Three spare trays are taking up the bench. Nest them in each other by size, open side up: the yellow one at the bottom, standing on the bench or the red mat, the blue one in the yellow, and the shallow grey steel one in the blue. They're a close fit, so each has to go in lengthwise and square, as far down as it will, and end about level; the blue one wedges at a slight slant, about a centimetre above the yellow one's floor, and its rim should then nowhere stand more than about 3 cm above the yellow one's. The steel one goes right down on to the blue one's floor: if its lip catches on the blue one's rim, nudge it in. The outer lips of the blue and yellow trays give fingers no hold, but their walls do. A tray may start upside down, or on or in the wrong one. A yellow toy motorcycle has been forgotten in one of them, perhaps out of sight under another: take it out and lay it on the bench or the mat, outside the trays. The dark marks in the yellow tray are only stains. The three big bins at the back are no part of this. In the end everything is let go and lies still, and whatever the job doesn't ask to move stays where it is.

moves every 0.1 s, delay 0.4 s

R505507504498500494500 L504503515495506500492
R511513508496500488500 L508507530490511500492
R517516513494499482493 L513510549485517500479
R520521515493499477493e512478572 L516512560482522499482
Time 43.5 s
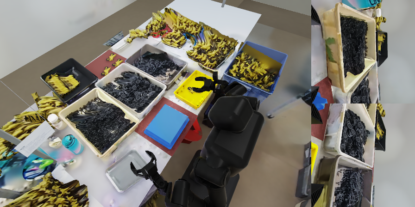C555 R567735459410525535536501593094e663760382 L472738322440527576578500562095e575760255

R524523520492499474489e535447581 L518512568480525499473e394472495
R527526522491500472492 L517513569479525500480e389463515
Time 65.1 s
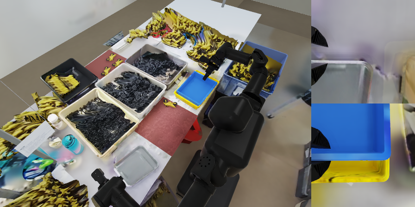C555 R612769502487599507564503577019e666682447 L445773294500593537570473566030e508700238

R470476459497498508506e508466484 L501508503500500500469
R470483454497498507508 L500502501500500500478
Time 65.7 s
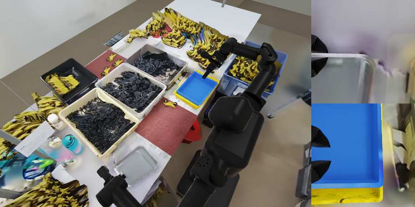C555 R600750485474597502561514578025e671667440 L447781298501593537570473566006e508702238

R489493484499499503500
R495497492
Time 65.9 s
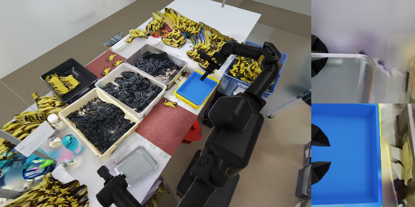C555 R595747478471596500560518578027e671665439 L447781298501593537570473566006e508702239

R499499497
hold
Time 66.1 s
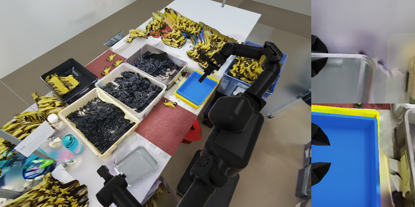C555 R590744473467594499559521578030e672663437 L447781298501593537570473566006e508702239

hold
hold
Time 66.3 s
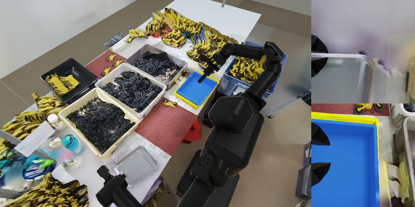C555 R588743470465594498558523578031e673662437 L447781298501593537570473566006e508702239

L505487505
L510473511499498500495
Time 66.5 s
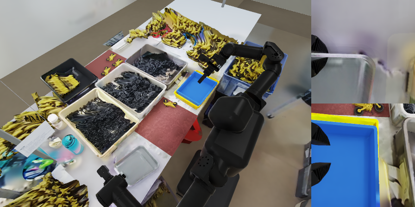C555 R588743470465594498558523578031e673662436 L447781298501593537570473566006e508702239

L521467528500498499495
L529469541501497499495
L538482550502497499496
L542490552502495500496
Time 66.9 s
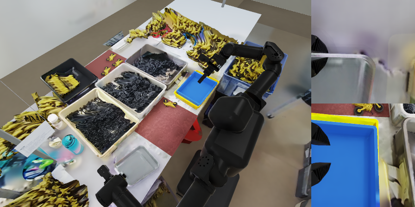C555 R588743470465594498558523578031e673662436 L448779298501594535569475567006e507702239

R491504488499500500500 L549497557501495499496
R483508477498500501500 L551501553501497498496
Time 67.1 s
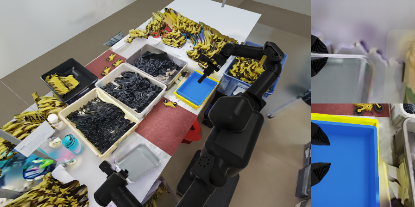C555 R588743470465594498558523578031e673662436 L454772306500594534568475569004e507702240

R473513463496499502500 L548501552501497499496
R467515456496500502500 L548499553501497499496
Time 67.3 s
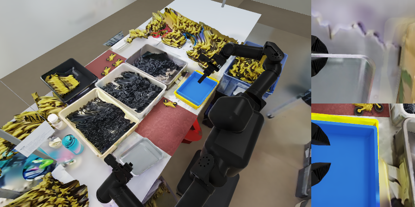C555 R588743470465594498558523578031e673662436 L461769316497594535565475572004e507702240

R462517448495499502500 L550499554502497498496
R460518446495498503500 L549498554502496498496
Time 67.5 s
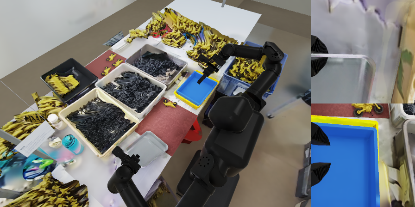C555 R585744465465594497558524578031e672662437 L470770326497594534562475574004e507703240

R460518444495498503500 L547501552501497498496e491535531
R460518443495499503500e487587526 L547504551502498498496e492538536
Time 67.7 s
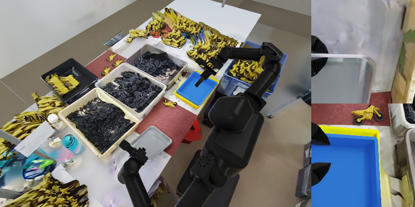C555 R580746460464593496558526577031e671663438 L476770334495594533560476576004e506705241

R459517444494499503500e479635519 L536514539
R456515442492499505500 L526521528
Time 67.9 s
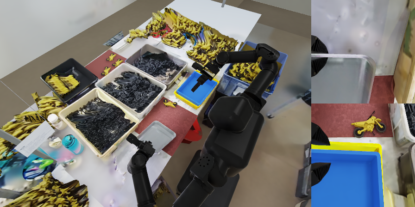C555 R570750447461592492557530576031e668668442 L487770346494594533556476579004e504712247

R461509451494499505500 L514522513
R469508460496499504500e471537499 L508520504
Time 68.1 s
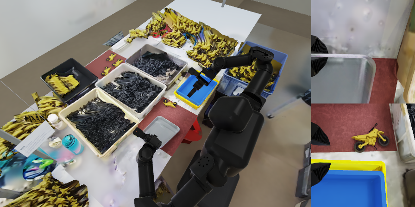C555 R563755437461592491557531576031e665685447 L495771357493594534555475580004e502718254

R479507472497499502500e480518500 L503512500499499499519e498496500
R486505480 L503506500499500499519e496493500
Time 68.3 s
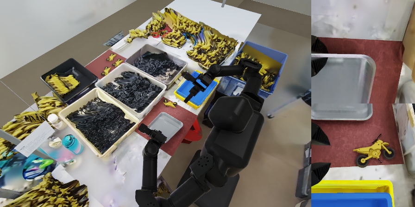C555 R554758425459590486556537574031e659707449 L500775363493593535555474579005e502723258

R493502492 L502500500500500500516
R497500497 L502499500501500499507
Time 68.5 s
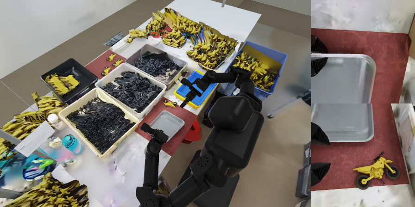C555 R548760418456588484555541573031e653717449 L501779364494593535555474579005e502725260

L502490497
L503481494
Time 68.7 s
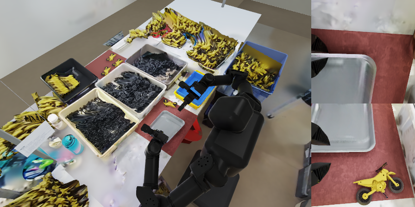C555 R546761414456588482554541573031e651720449 L502780364494594534554474580012e502725260

L502474493
Re503494502 L502473493
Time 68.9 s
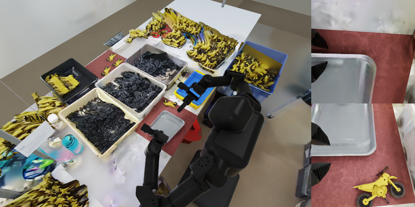C555 R545761413457588482554542573031e649721448 L502780364494594535555474580022e501724259

Re503493502 L501478495
L501484497e496485495
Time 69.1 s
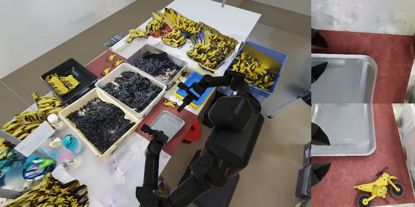C555 R545761413456588482554542573031e649721448 L502778363495594534554474580023e501723259

L501492499e497488497
L500497500
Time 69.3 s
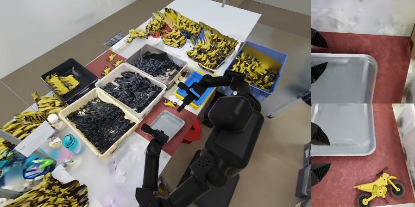C555 R544761413456588482554542573031e649721449 L503773361495594534555474580023e501721257

L502499500
L502499500
